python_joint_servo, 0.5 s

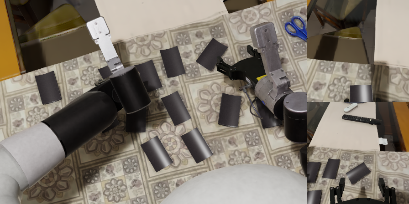R joints -7 19 1 -125 29 60 -10, 466 -222 136, 81 13 -58, 15 -99 -2, 69. L joints -70 15 98 -74 -130 2 65, 531 65 14, 49 11 -86, 24 -97 1, 60. Camera 110 61 1080, 30 -7 -95, -23 -97 0
right.servo_j([-0.117, 0.336, 0.024, -2.173, 0.499, 1.050, -0.167])
right.gripper.move(0.069)
left.servo_j([-1.215, 0.267, 1.708, -1.286, -2.277, 0.036, 1.140])
left.gripper.move(0.060)

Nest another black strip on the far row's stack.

left.servo_j([-1.222, 0.286, 1.707, -1.308, -2.281, 0.047, 1.145])
left.gripper.move(0.036)
